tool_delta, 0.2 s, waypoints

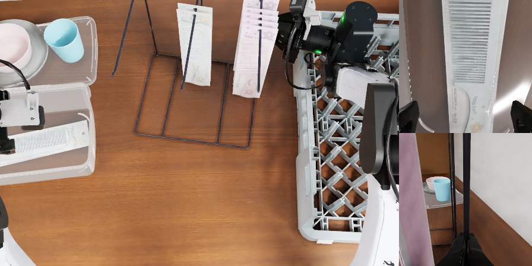R 123 719 518, -95 0 30, 30 -3 95, 4. L -391 816 319, 1 100 3, 24 3 -97, 76. Camera 892, 0 93 37, 100 0 0

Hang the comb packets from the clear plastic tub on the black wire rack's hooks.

R500500500500500500496 L505506518497499502501
